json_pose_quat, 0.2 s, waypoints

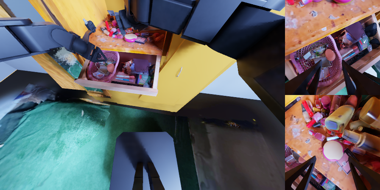R 708 83 52, 56 24 -80, 44 -89 5, 86. L 595 236 -18, 43 -43 -80, -63 -78 8, 52. Base. Camera 217 26 247, 50 0 -87, 0 -100 0
{"right": {"position": [0.708, 0.083, 0.052], "rotation": [0.051, -0.921, -0.224, -0.315], "gripper": 0.086}, "left": {"position": [0.595, 0.236, -0.018], "rotation": [0.141, 0.898, -0.303, 0.286], "gripper": 0.052}, "base": [0.000, 0.000, 0.000]}

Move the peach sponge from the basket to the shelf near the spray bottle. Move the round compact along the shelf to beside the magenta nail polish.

{"right": {"rotation": [0.051, -0.921, -0.223, -0.315], "gripper": 0.087}, "left": {"position": [0.594, 0.235, -0.023], "rotation": [0.139, 0.898, -0.307, 0.282], "gripper": 0.053}}
